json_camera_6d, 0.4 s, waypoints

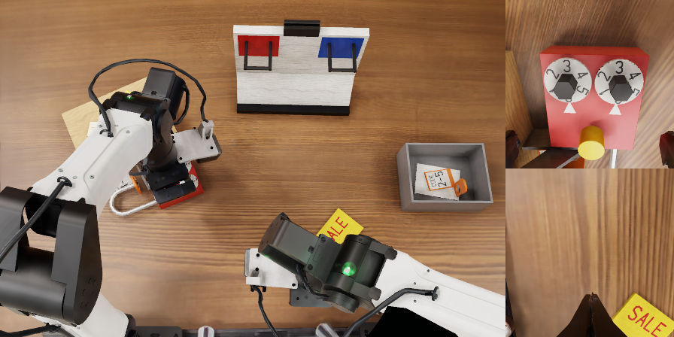R 68 169 797, -22 20 96, 4 -98 21, 0. L -151 6 886, 1 30 95, 40 87 -28, 87. Camera 910, -1 -33 -94
{"right": {"position": [0.068, 0.169, 0.797], "rotation": [-0.975, -0.081, -0.205, 0.036, -0.976, 0.213], "gripper": 0.000}, "left": {"position": [-0.151, 0.006, 0.886], "rotation": [0.917, -0.385, 0.110, 0.400, 0.874, -0.276], "gripper": 0.087}}

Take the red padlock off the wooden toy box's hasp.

{"right": {"position": [0.068, 0.169, 0.797], "rotation": [-0.975, -0.081, -0.205, 0.036, -0.976, 0.213], "gripper": 0.000}, "left": {"position": [-0.154, 0.021, 0.915], "rotation": [0.924, -0.363, 0.121, 0.383, 0.873, -0.302], "gripper": 0.088}}
